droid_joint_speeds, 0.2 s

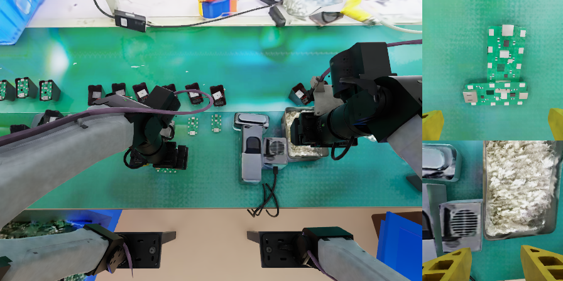R joints 1 70 58 -62 3 3, 247 -231 146, 27 -4 -96, -3 -100 3, 41. L joints -25 88 50 -53 0 -21, 215 129 44, -1 0 -100, -6 -100 0, 86. Camera 57 -3 561, 40 0 -92, 0 -100 0

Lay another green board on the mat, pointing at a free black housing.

[-0.01, -0.01, 0.00, 0.01, -0.01, 0.00, 0.57, -0.01, -0.01, -0.01, -0.01, 0.00, -0.01, 0.08]
